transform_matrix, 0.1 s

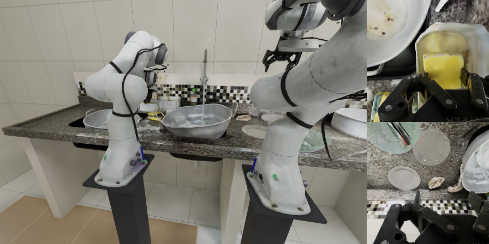R 345 -358 573, 46 1 -89, 0 100 1, 88. L 720 507 263, 8 22 -97, 100 -1 8, 60. Camera -538 -53 628, 91 17 -37, 18 -98 0
right matrix: -0.890 0.001 0.455 0.345 0.004 1.000 0.006 -0.358 -0.455 0.008 -0.890 0.573; gripper: 0.088
left matrix: -0.004 0.997 0.081 0.720 0.976 -0.014 0.216 0.507 0.217 0.080 -0.973 0.263; gripper: 0.060

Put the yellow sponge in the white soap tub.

right matrix: -0.890 0.001 0.455 0.345 0.004 1.000 0.007 -0.358 -0.455 0.008 -0.890 0.573
left matrix: -0.007 0.994 0.106 0.727 0.978 -0.015 0.206 0.506 0.207 0.105 -0.973 0.258; gripper: 0.020
